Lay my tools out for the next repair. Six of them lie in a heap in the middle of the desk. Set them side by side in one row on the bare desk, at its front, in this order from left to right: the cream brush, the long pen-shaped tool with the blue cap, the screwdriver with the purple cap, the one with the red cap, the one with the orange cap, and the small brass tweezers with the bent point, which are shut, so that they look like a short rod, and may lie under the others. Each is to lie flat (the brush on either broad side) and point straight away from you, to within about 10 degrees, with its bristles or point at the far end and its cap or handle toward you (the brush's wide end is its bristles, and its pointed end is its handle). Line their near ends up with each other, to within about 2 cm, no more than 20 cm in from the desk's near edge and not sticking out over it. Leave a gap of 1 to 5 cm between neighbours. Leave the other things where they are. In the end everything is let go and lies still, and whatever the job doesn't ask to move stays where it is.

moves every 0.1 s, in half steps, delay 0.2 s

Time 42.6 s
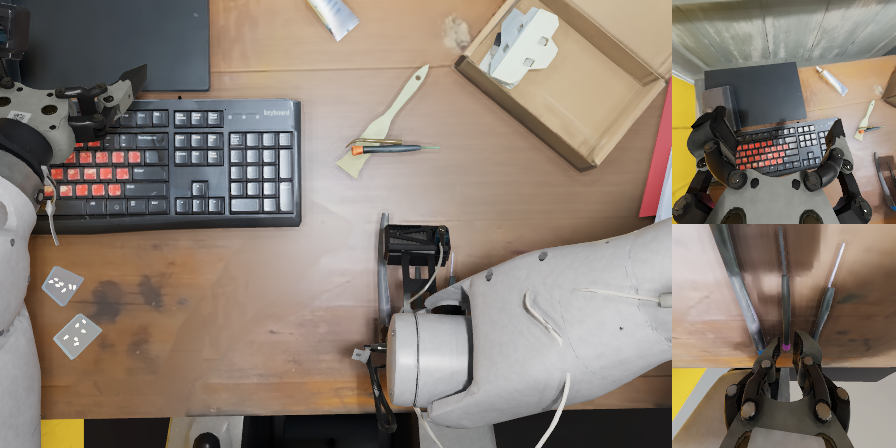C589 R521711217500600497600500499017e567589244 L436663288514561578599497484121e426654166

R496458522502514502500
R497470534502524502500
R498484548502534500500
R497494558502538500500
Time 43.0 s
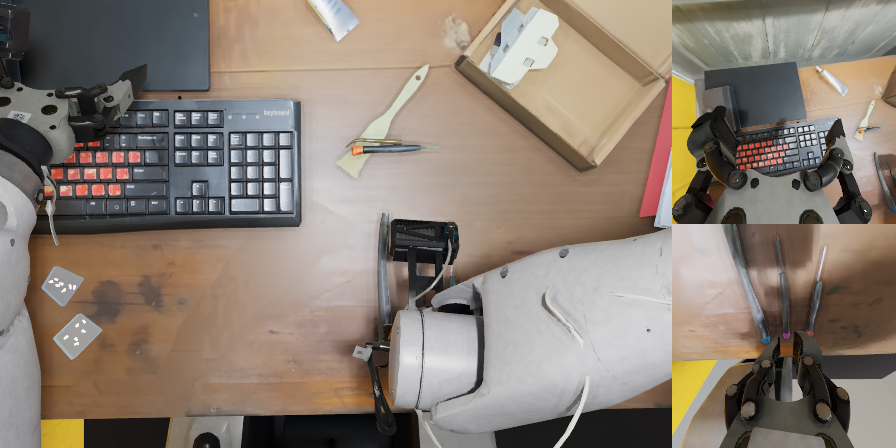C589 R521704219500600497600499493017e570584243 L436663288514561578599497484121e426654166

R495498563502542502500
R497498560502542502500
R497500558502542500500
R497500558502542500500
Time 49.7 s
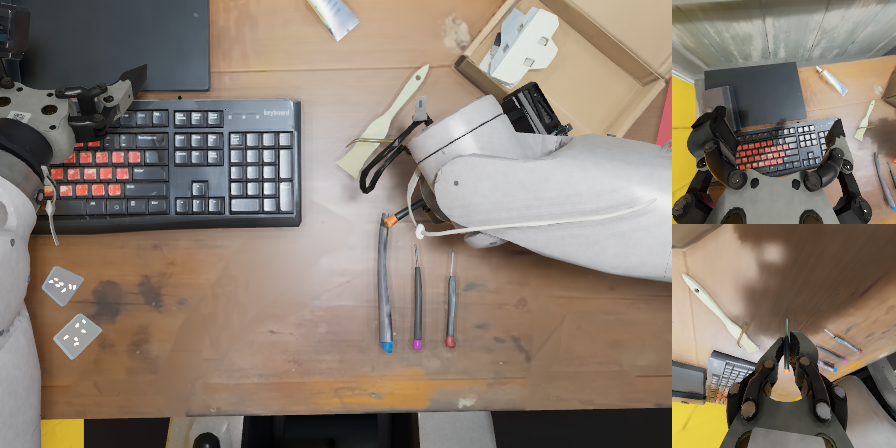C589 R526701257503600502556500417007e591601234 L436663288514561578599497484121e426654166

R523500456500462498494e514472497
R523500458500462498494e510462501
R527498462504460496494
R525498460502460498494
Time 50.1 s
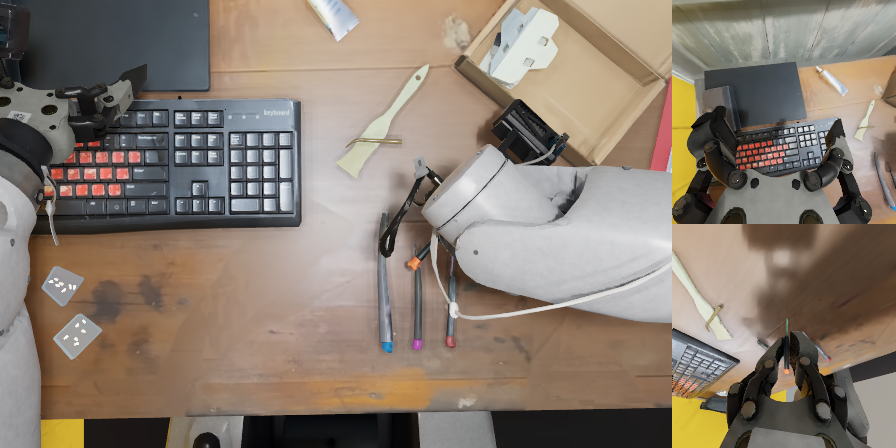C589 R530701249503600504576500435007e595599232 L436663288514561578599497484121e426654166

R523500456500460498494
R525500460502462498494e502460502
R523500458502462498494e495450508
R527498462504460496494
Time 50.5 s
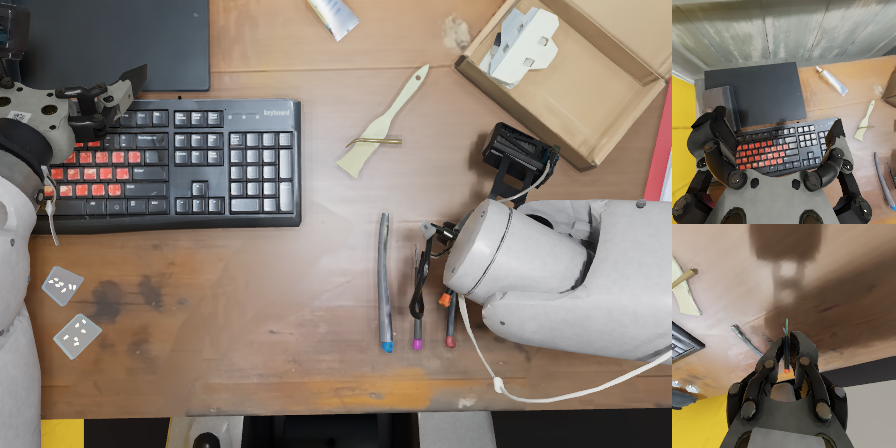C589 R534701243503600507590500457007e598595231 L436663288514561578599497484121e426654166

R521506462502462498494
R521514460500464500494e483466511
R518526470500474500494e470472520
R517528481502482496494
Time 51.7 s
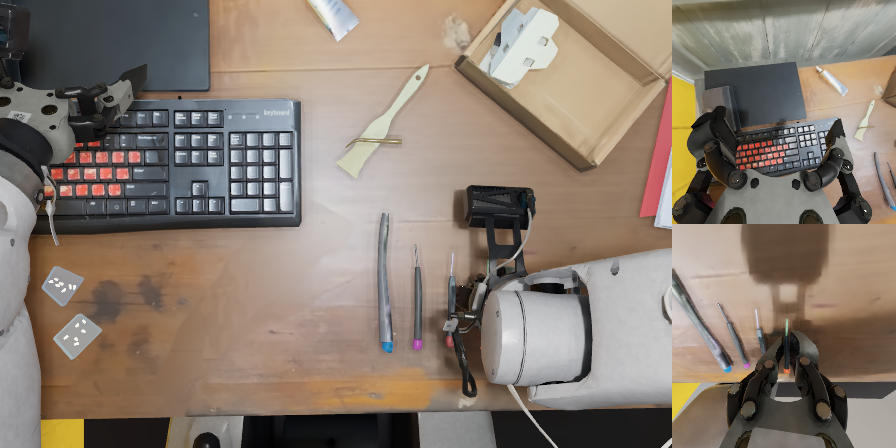C589 R540710230500599510600500497007e589586237 L436663288514561578599497484121e426654166

R502510500500498498514
R502506498498498498510e489498507
R500502498500498500507
hold
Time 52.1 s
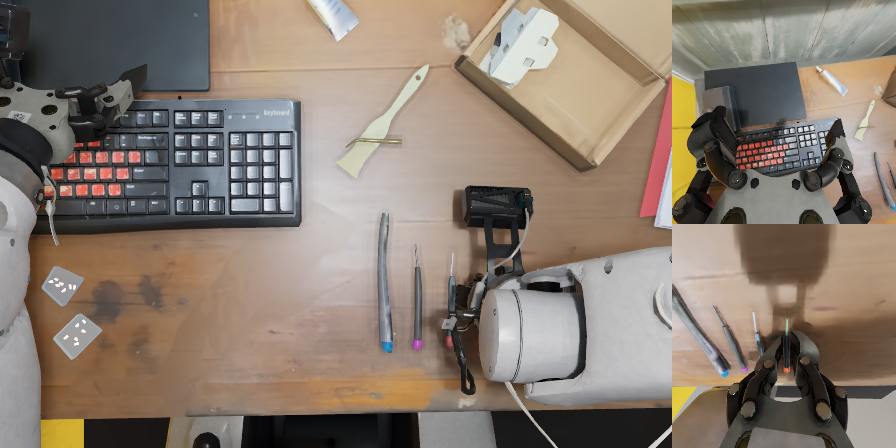C589 R540712230500599510600500498012e589588237 L436663288514561578599497484121e426654166

hold
hold
hold
hold
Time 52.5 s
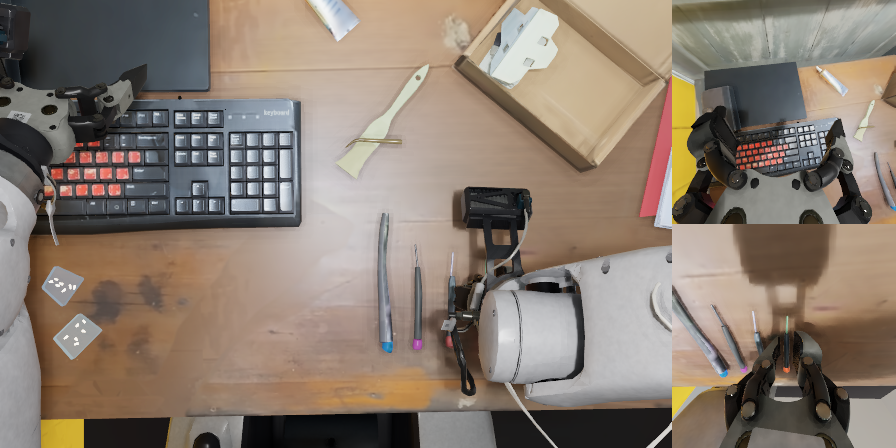C589 R540712230500599510600500498016e588587237 L436663288514561578599497484121e426654166

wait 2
R500492500
R500484502
R500466502
R500452504498500500500
R491454515498490500500
R486462525500480500500e474446506
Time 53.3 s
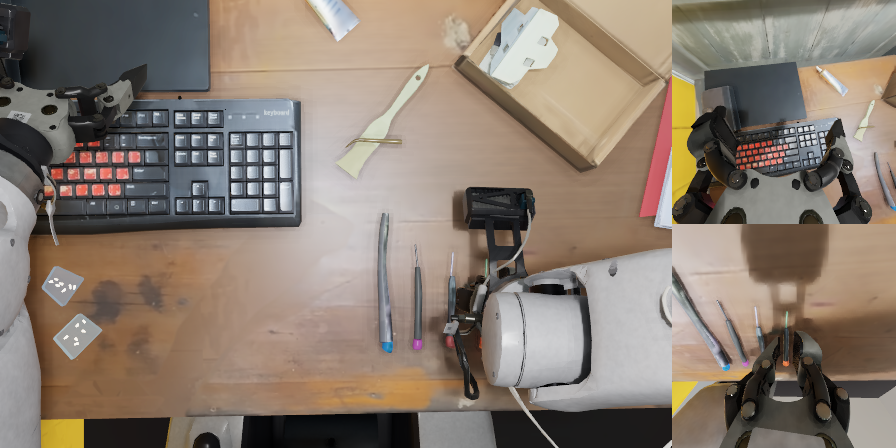C589 R541708230500600510600500499016e588583237 L436663288514561578599497484121e426654166

R481480536500470500500e455452514
R479492542500462498500
R480498548502462498500
R478498546500462498500
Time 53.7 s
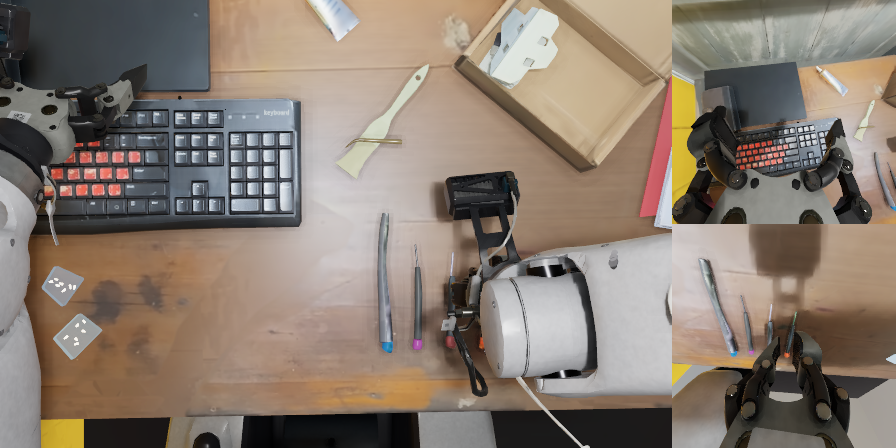C589 R537702234498600507599501516016e583574238 L436663288514561578599497484121e426654166

R479500544500462498500
R478500548500460498500
R478500546500460498500
R478500548500462498500e462494505
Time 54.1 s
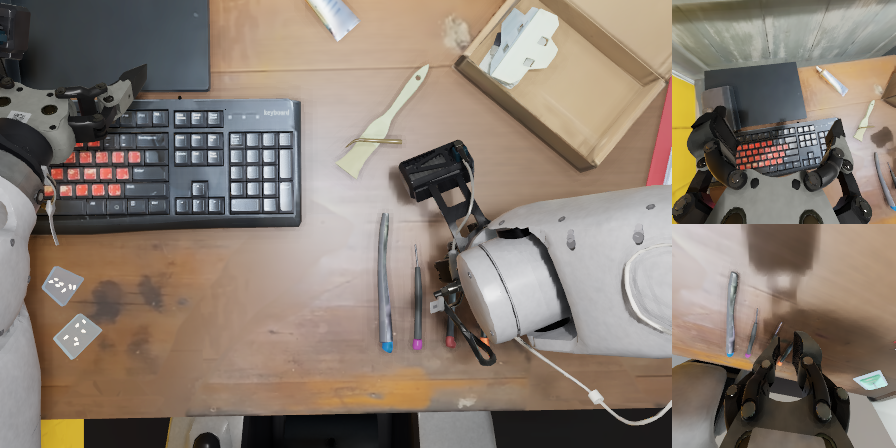C589 R532702242496600506591501543016e573570240 L436663288514561578599497484121e426654166

R477500544500462496500e468498505
R473500544500462498500
R471500542500462498500
R475500544500462498500
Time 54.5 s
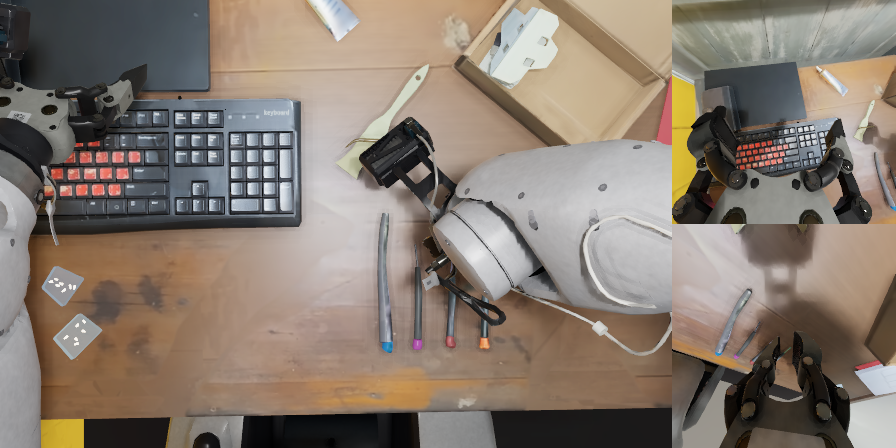C589 R528702250497600503575500566016e565568241 L436663288514561578599497484121e426654166

R477500544500462498500
R477502544500462496500
R475502542500462496500
R475502542500462498500e478516504
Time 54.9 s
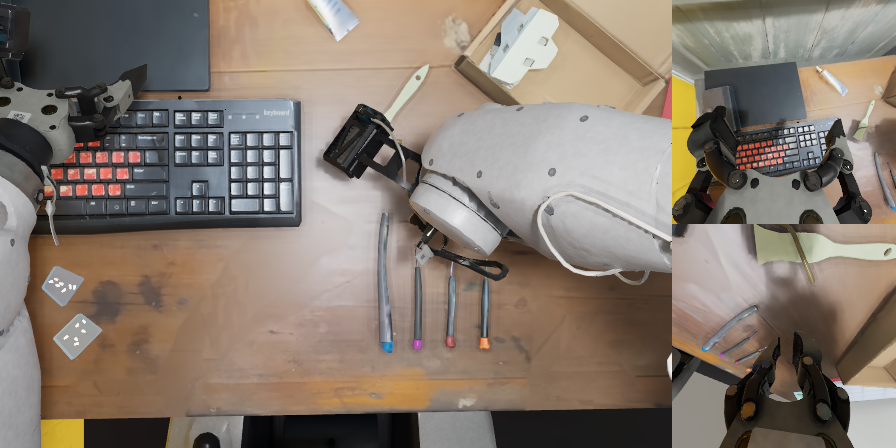C589 R523701258497600501553501585016e558568242 L436663288514561578599497484121e426654166

R477502540500464498500e484518505
R477502534500470498500
R480502528502476500500
R486502521502482500500
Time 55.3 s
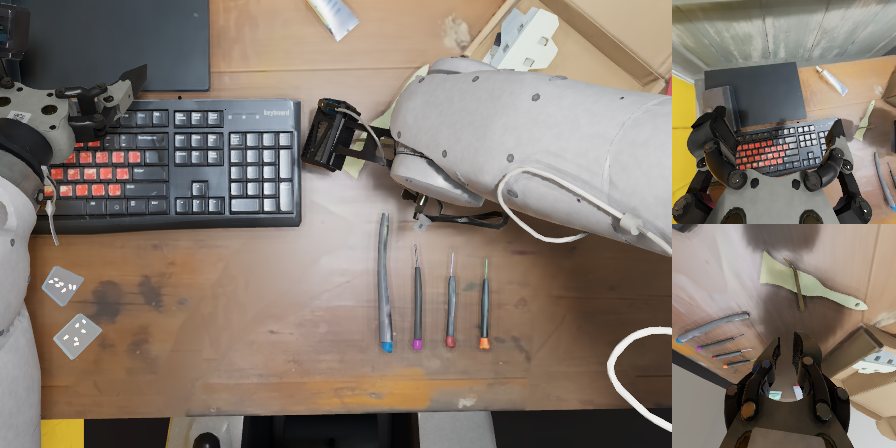C589 R519702266499600500529500596016e553570243 L436663288514561578599497484121e426654166

R489502517500484498500
R491500515500486498500
R491500513500488500500
R493502513500490500500
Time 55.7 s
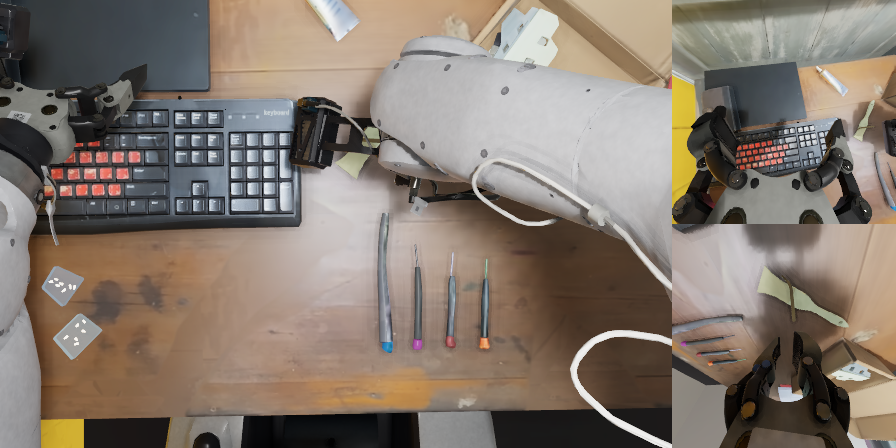C589 R516701270499600500515500599016e549572243 L436663288514561578599497484121e426654166

R493502513500490500500
R493502511500490500500
R494502506
R498502502e508508503
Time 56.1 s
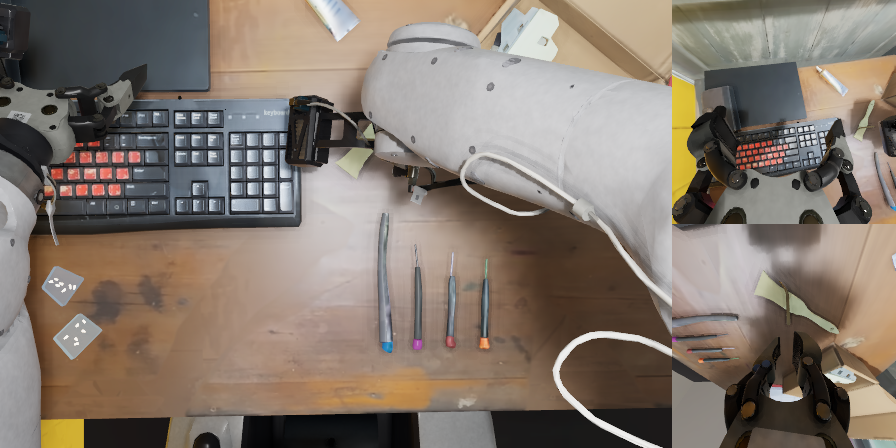C589 R514701272500600500507500600016e548573243 L436663288514561578599497484121e426654166

Re508508503
hold
hold
hold
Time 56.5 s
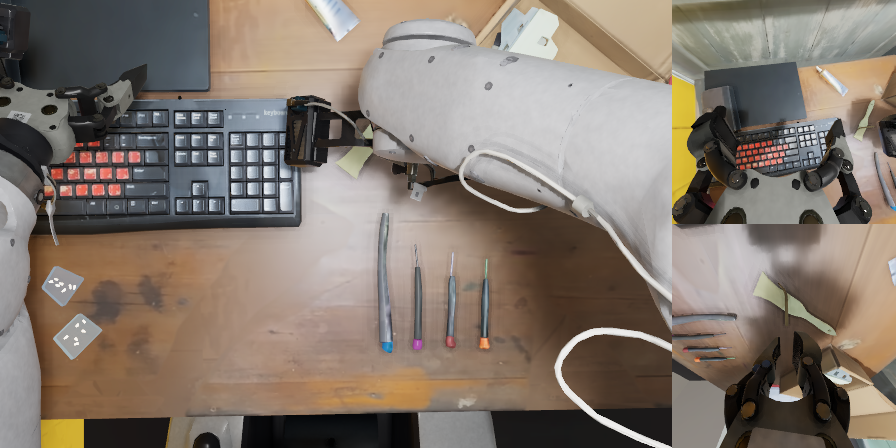C589 R514702273500600500505500600016e548574243 L436663288514561578599497484121e426654166

R498504500
R498506502
R498516500
R500522500
R502528498
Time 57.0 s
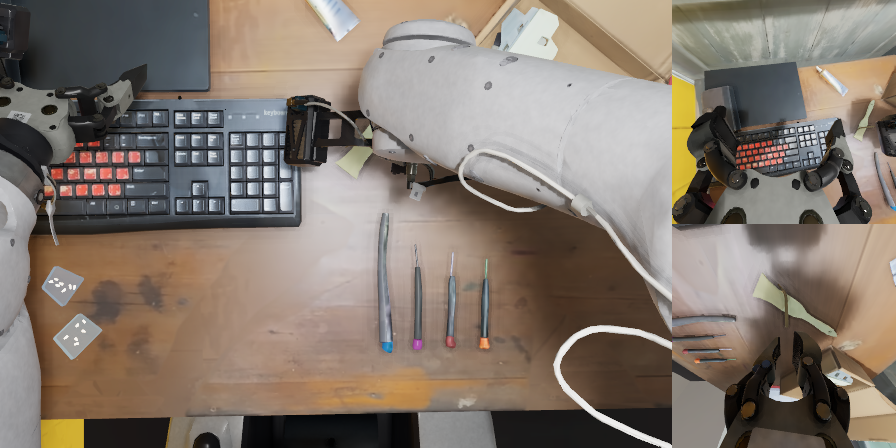C589 R514702273500600500505500600016e548574243 L436663288514561578599497484121e426654166

R500526500
R500522500
R500514500
R502512500e508516503
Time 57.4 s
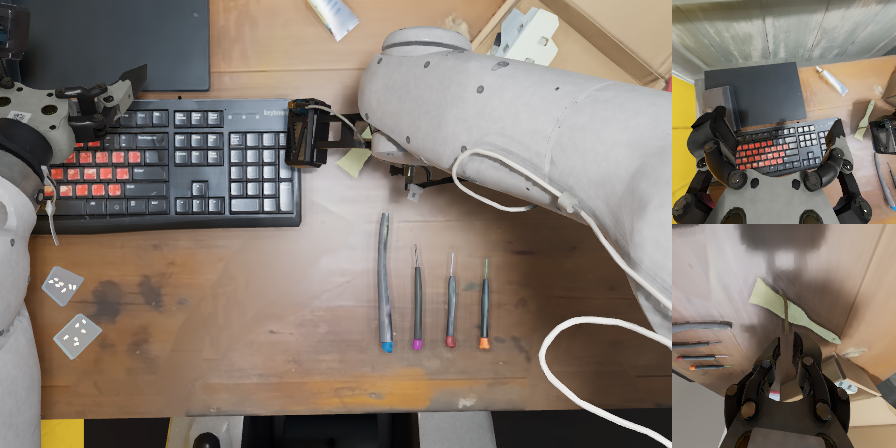C589 R514707273499600500506500600016e548579244 L436663288514561578599497484121e426654166

R500512500e508518503
R498514500
R500512502
R500510500
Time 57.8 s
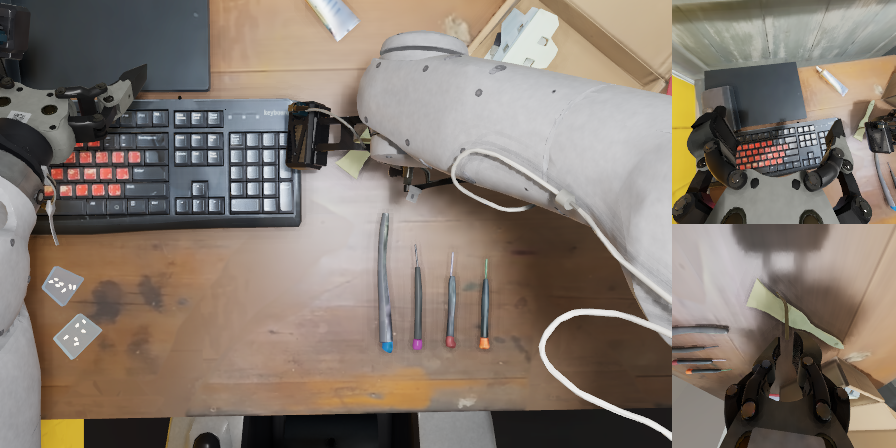C589 R514710273500600500505500600016e548581244 L436663288514561578599497484121e426654166

R500510500
R502506500
hold
hold
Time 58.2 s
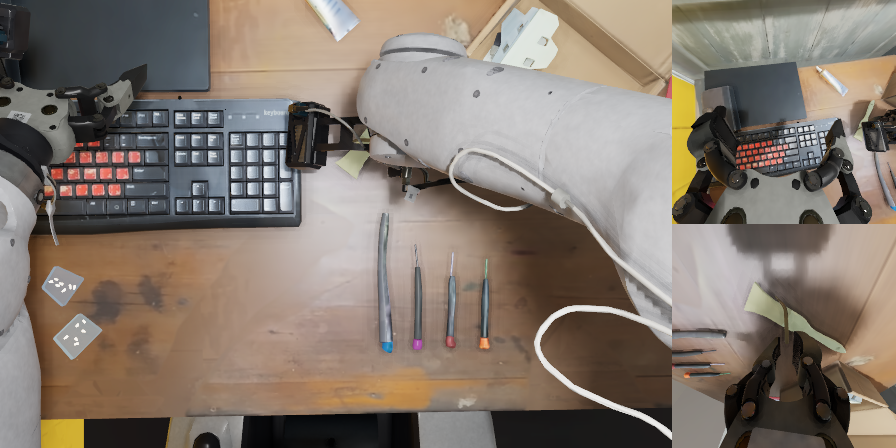C589 R514712273499600500506500600016e548583244 L436663288514561578599497484121e426654166

hold
R500500500500500498484
R500500500500500498484
R500500500500500500493
hold
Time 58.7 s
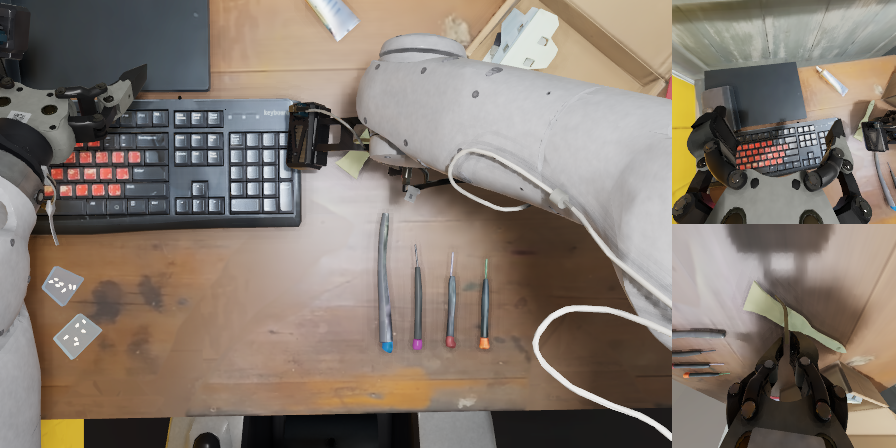C589 R514712273500600500506500600006e548583244 L436663288514561578599497484121e426654166

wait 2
R502498502
R500496502
R500484500
R500474500
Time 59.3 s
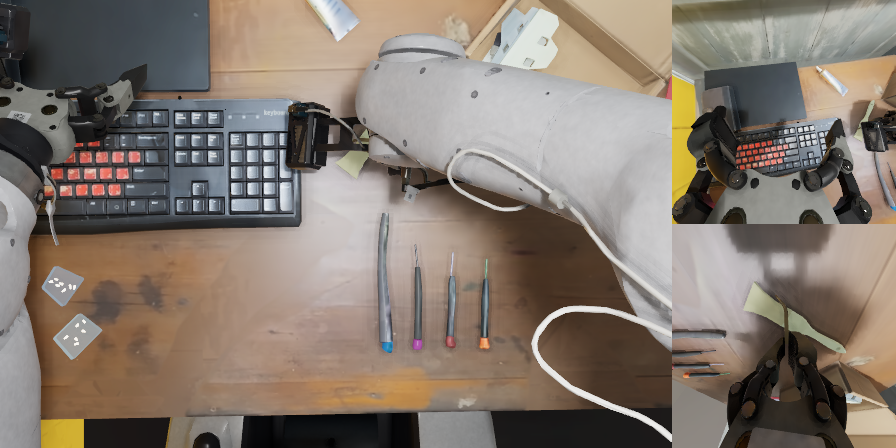C589 R514712273500600500506500600004e548583244 L436663288514561578599497484121e426654166

R498460502
R496450502
R496456502
R496470502e516480499
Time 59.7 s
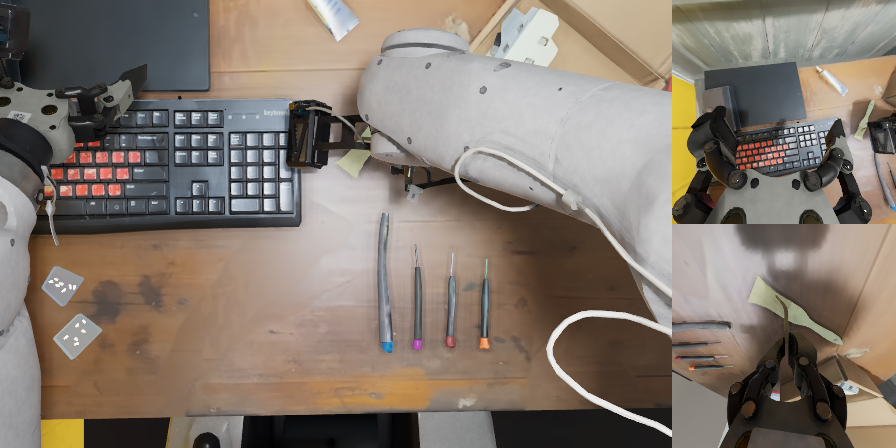C589 R514706273500600500506500600004e549579244 L436663288514561578599497484121e426654166

R498486500e514494501
R496494500
hold
hold
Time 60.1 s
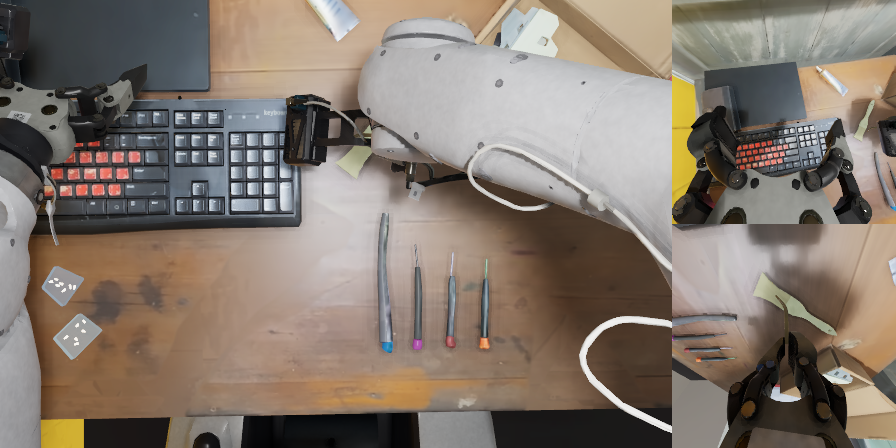C589 R514701273500600500506500600004e551575243 L436663288514561578599497484121e426654166

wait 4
R504500494500504500498
R507500489500510500498
R516500473500520500498
R523498462500528500498
R530500449498532500498
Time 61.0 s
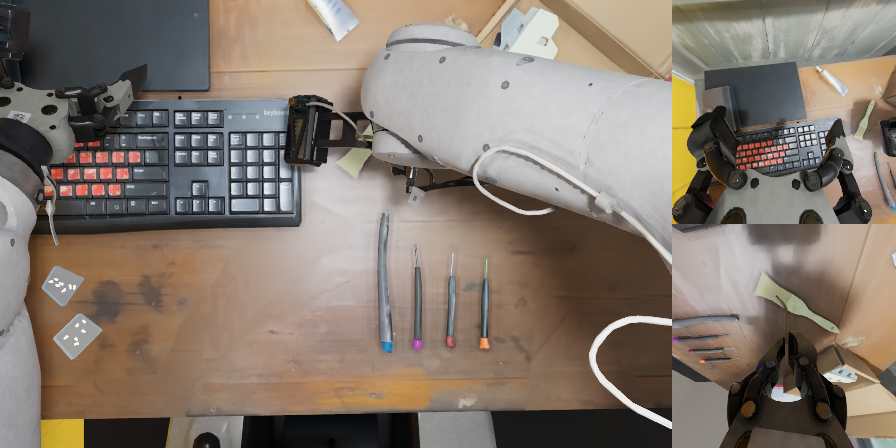C589 R515701271500600501511499599004e553574243 L436663288514561578599497484121e426654166

R532500447498536500498
R532500443498538500498
R530498443498538500498e556500496
R530498443498538502498e560506495
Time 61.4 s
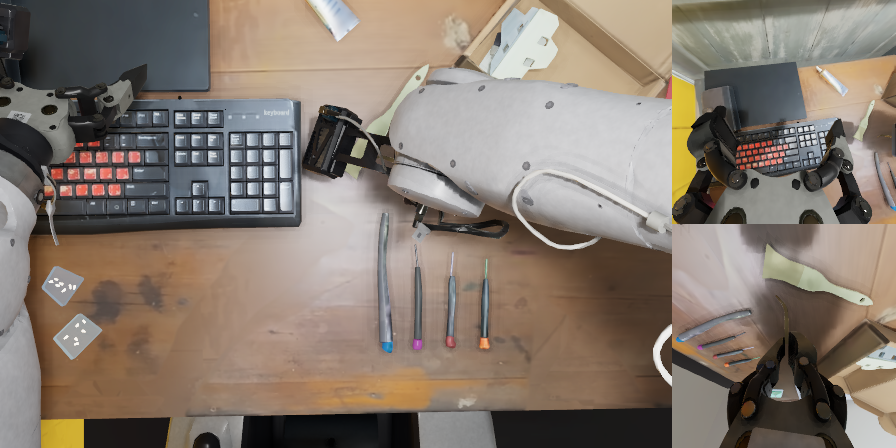C589 R520701264500600501532499595004e558572243 L436663288514561578599497484121e426654166

R529500441498540502498
R531502441498538500498
R530500443498538502498
R530500443498538502498
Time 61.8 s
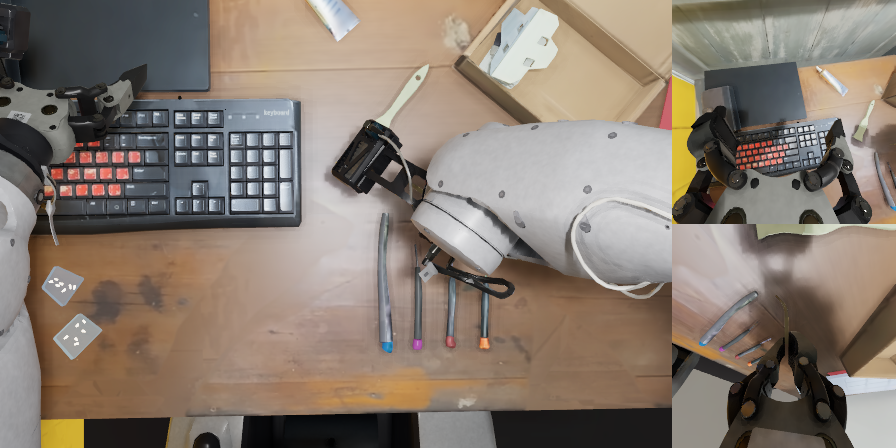C589 R527701252501600501560499580004e569572242 L436663288514561578599497484121e426654166

R531500441498538502498
R529502441498538502498e571528480
R531502441498540500498e574534476
R529502439496540502498
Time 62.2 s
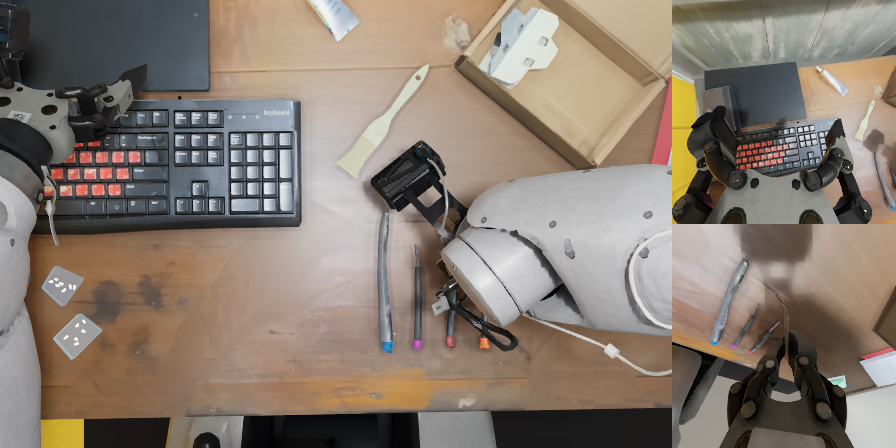C589 R534701242501600502579498561004e580574239 L436663288514561578599497484121e426654166

R529502439496538502498
R529502441498540502498
R529500439498540502498
R529502437496540502498e555524461
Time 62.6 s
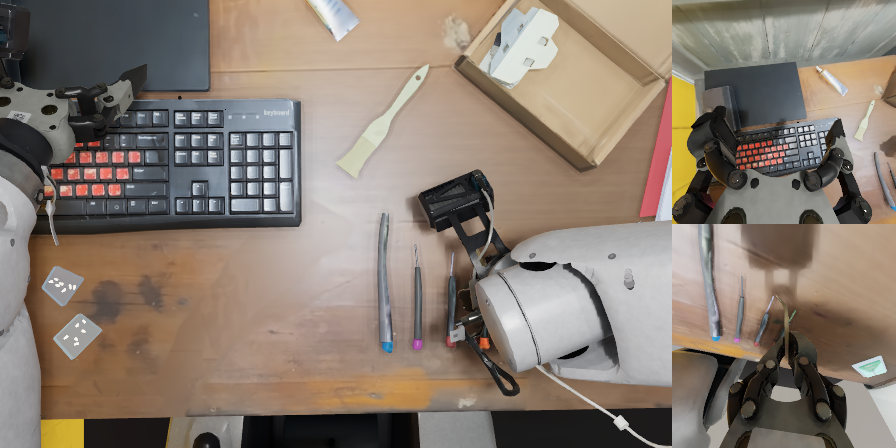C589 R540701231501600501593499537004e593580234 L436663288514561578599497484121e426654166

R529502439496540502498e549520460
R532510443498536500498
R530516447498534500498
R519512462496522500498
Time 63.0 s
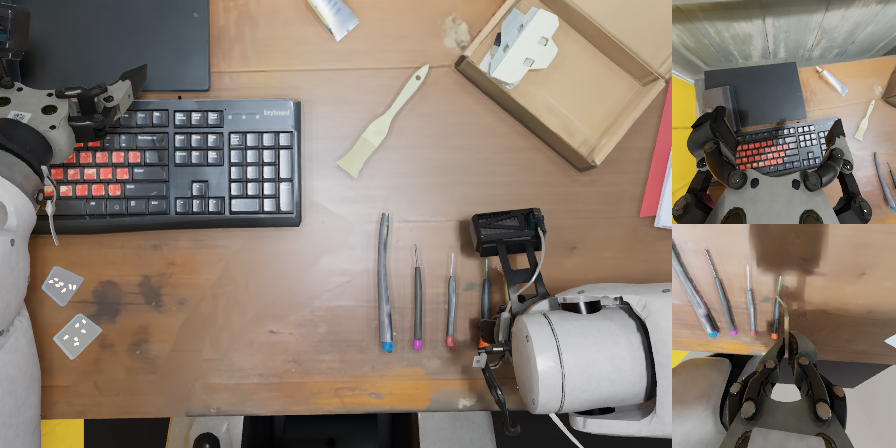C589 R546701221500600501600500510004e604586226 L436663288514561578599497484121e426654166

R510520475498514500498e494502506
R507526485500510500498e480500522
R513528485498506498498
R507524491
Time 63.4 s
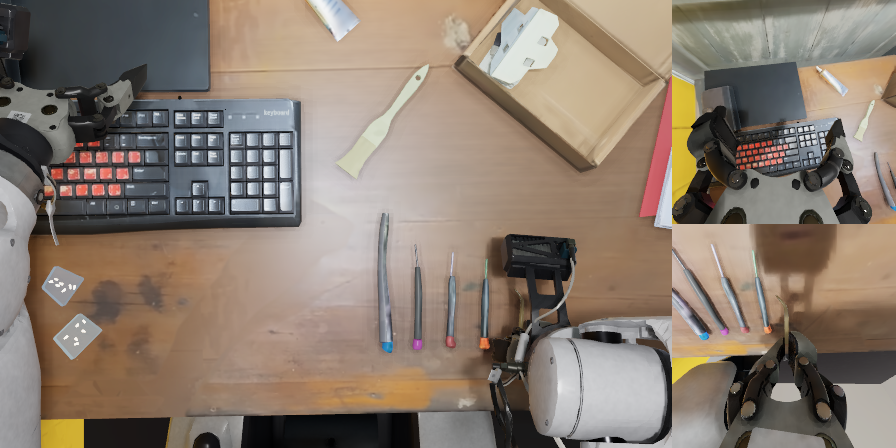C589 R549704215499600500600501494004e609590222 L436663288514561578599497484121e426654166

R504522494e474500524
R502520496e468494531
R504516500
R504514500
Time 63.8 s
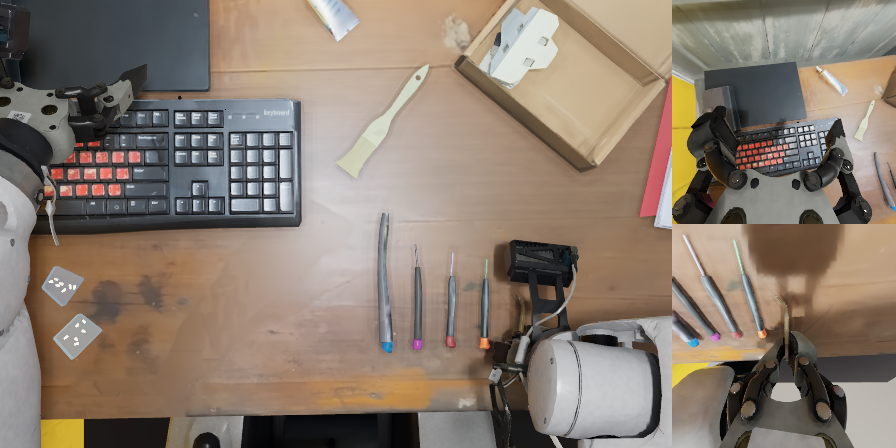C589 R549708213499600500600501491004e606591224 L436663288514561578599497484121e426654166

R502514500
R502516498e476500522
R500510498500500498514e476496520
R504504500500498498510
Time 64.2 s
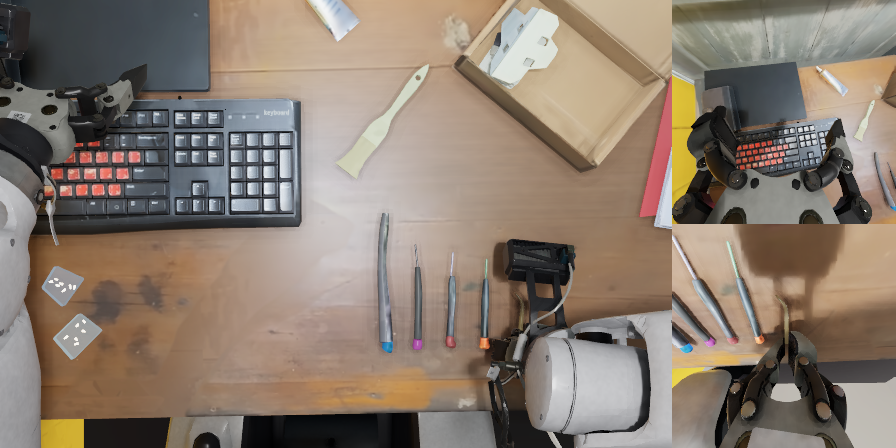C589 R550711213499600500600501492004e603591227 L436663288514561578599497484121e426654166

R502502502500498500507
hold
hold
hold
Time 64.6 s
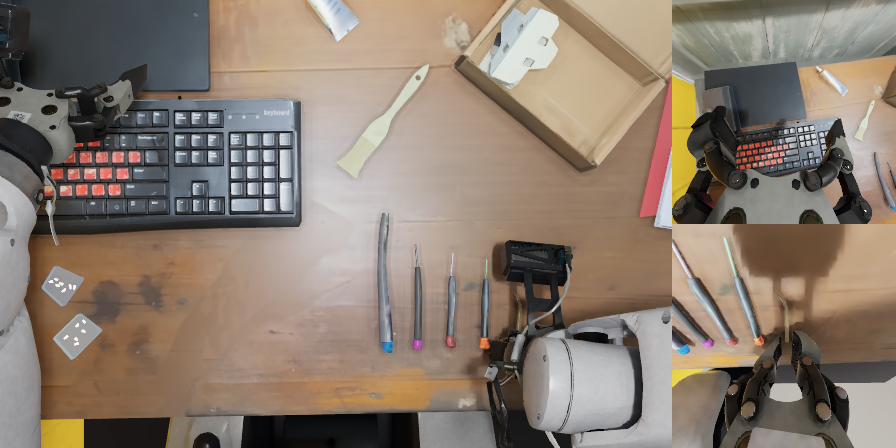C589 R550712213500600499600500492013e601590229 L436663288514561578599497484121e426654166

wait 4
R500492500
R500484500
R498466502
R496454504500504500500
R482458528502508500500e489460507
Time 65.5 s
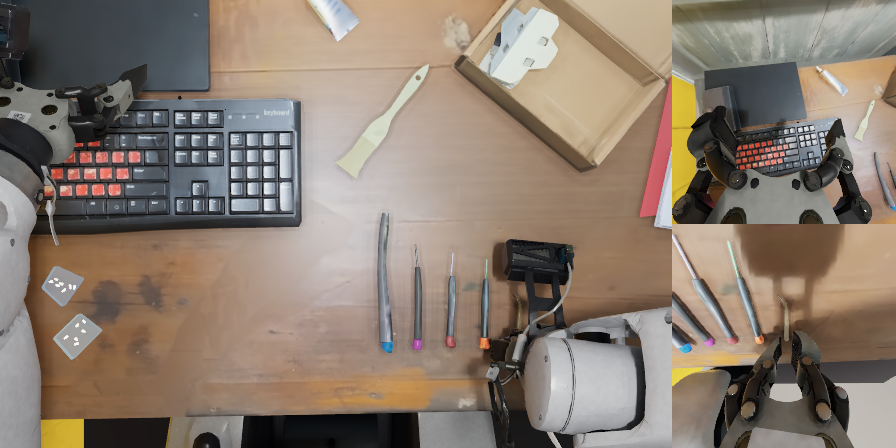C589 R550711213500600500600500493013e601589229 L436663288514561578599497484121e426654166

R468466549502512500500e473464518
R459480567504512500500
R457492570502514502500
R455500568502514502500
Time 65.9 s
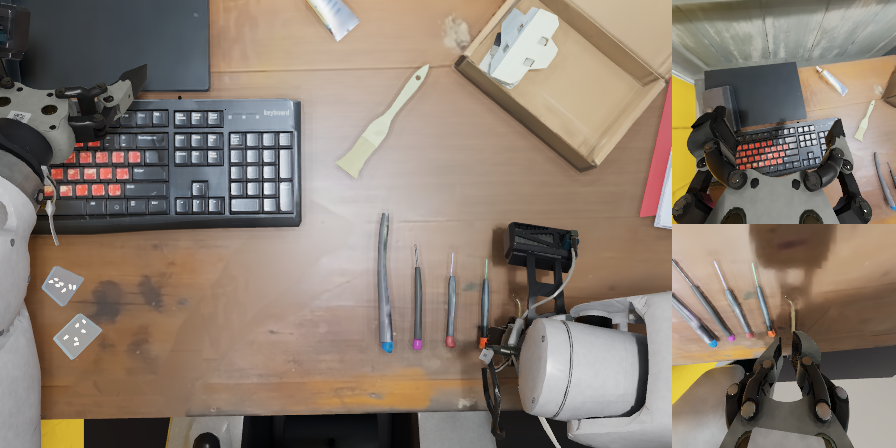C589 R546703219501600499599499486013e599582230 L436663288514561578599497484121e426654166

R473500540500508500500e464490523
R471500538500508500521e460488523
R468500551500510498522
R457500568502514500514
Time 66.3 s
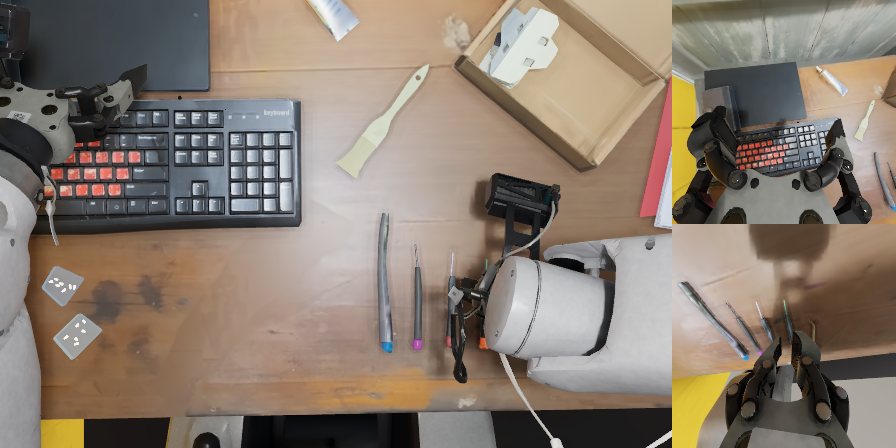C589 R539703229500600499597500477017e593582234 L436663288514561578599497484121e426654166

R471500540502508500500
R473500540502508502500
R466500549500512500500e457494517
R457500566500516500500e446492522
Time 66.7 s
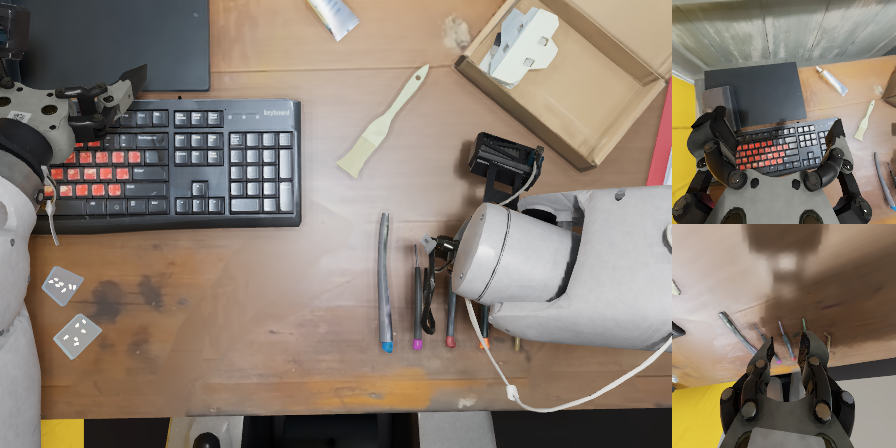C589 R533702239500600500595500469034e587581238 L436663288514561578599497484121e426654166

R471500542502508500500
R471500544502508500500
R466500549500512500500
R455498564502514502500
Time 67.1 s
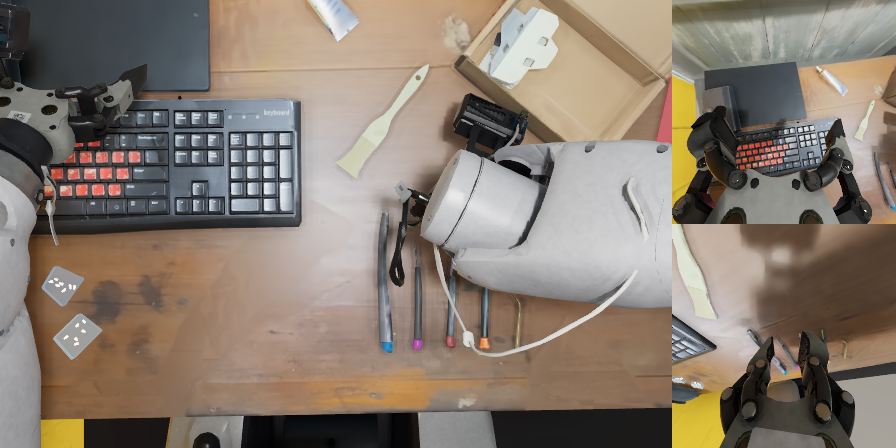C589 R527703249501600500592499461034e580581240 L436663288514561578599497484121e426654166

R471500538500510500500e459494511
R471502538500510500500e453494510
R468500553500512498500
R459500565502514500500
